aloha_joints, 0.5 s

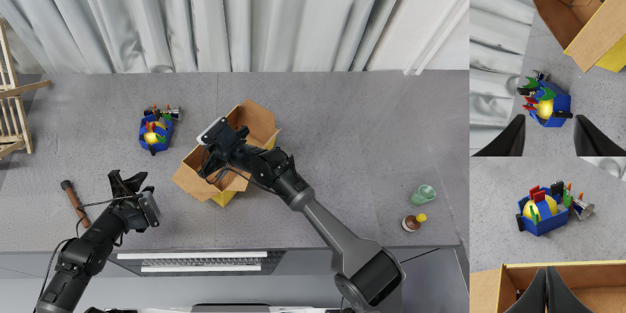R joints 36 102 -94 21 33 -25, 396 58 190, 53 63 -57, 76 -64 0, 0. L joints -18 53 -41 -4 19 73, 299 198 183, 85 -27 -45, -51 -21 -83, 35. Camera 6 -14 864, 47 0 -88, 0 -100 0
[-0.306, 0.931, -0.722, -0.075, 0.333, 1.269, 0.35, 0.633, 1.773, -1.638, 0.361, 0.569, -0.433, 0.00]

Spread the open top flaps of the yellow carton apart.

[-0.399, 0.953, -0.439, 0.223, -0.187, 1.338, 0.36, 0.633, 1.773, -1.638, 0.361, 0.569, -0.433, 0.00]
